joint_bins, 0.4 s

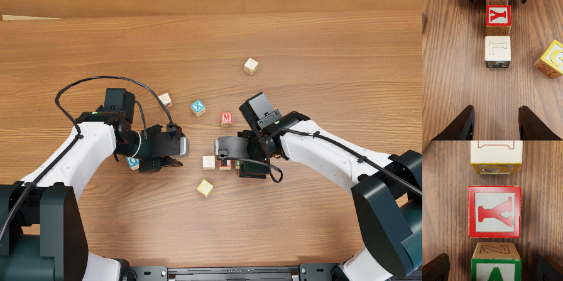R joints 30 106 61 -35 -17 -58, 281 -32 23, 1 34 -94, 100 0 1, 63. L joints -3 98 56 -45 40 86, 282 126 71, 1 -65 -76, -100 0 -1, 33. Camera 68 36 788, 33 1 -94, -2 -100 -2

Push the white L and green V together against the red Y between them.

89 118 100 152 80 96 167 110 148 109 176 124 106 25
